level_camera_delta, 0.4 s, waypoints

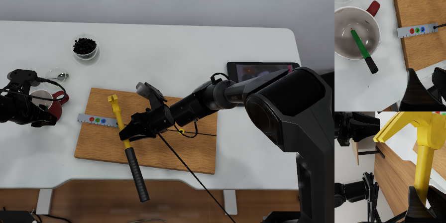R -72 693 254, -83 50 -27, 47 87 17, 22. L -280 696 296, 40 91 14, 89 -34 -29, 29. Camera 844, 4 91 42, 100 -4 0

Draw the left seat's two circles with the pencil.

R498498498501498501478 L500500500500500500499
